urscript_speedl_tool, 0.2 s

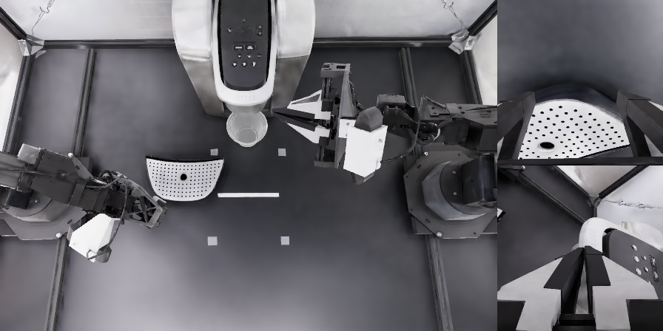R 47 465 224, -96 22 18, -3 -72 69, 1. L -232 720 133, 8 99 13, -85 0 52, 61. Camera 785, -1 96 28, 100 1 0

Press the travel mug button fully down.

speedl(in_tool([-0.003, 0.088, -0.009, 0.40, -0.30, 0.95]), a=5) # right
rq_move(255) # right
speedl(in_tool([0.000, 0.000, 0.000, 0.00, 0.00, 0.00]), a=5) # left
rq_move(0) # left
